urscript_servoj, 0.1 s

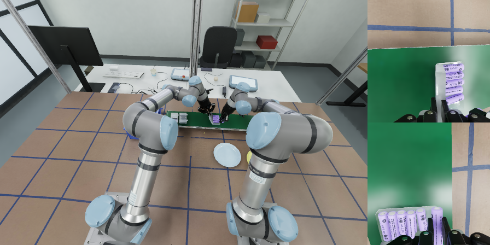R joints 87 -66 94 -119 -77 90, 630 -212 121, 1 23 -97, -100 6 0, 14. L joints -110 -135 -63 -63 66 -21, 678 -130 134, -1 -42 -91, -2 -91 42, 9. Camera -115 29 936, 66 3 -75, 6 -100 2
servoj([1.5168, -1.1519, 1.6463, -2.0759, -1.3498, 1.5782]) # right
rq_move(215) # right
servoj([-1.9171, -2.3484, -1.1058, -1.0936, 1.1532, -0.3615]) # left
rq_move(228) # left

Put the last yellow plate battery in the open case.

servoj([1.5442, -1.1268, 1.6086, -2.0602, -1.3391, 1.5602]) # right
rq_move(255) # right
rq_move(254) # left
